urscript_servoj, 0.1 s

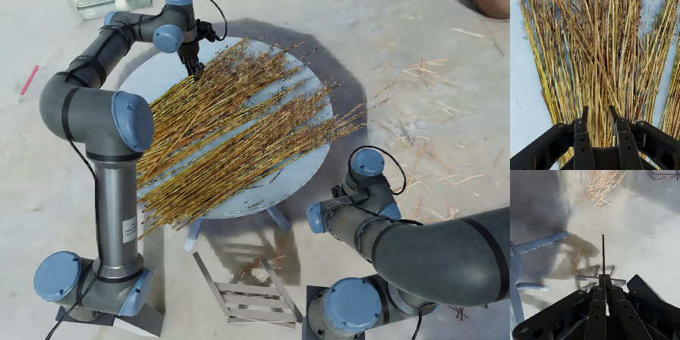R joints -72 -87 -148 -34 90 66, 327 -381 20, 1 0 -100, -75 -66 0, 2. L joints -94 -130 -62 -78 90 39, 747 167 159, 0 0 -100, -69 -72 0, 30. Camera -173 -137 1090, 51 4 -86, 9 -100 0
servoj([-1.2550, -1.5142, -2.5902, -0.6012, 1.5661, 1.1516]) # right
rq_move(248) # right
servoj([-1.6352, -2.2719, -1.0785, -1.3575, 1.5716, 0.6849]) # left
rq_move(167) # left

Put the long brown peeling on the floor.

servoj([-1.3843, -1.7698, -2.6425, -0.3021, 1.5674, 1.0321]) # right
rq_move(254) # right
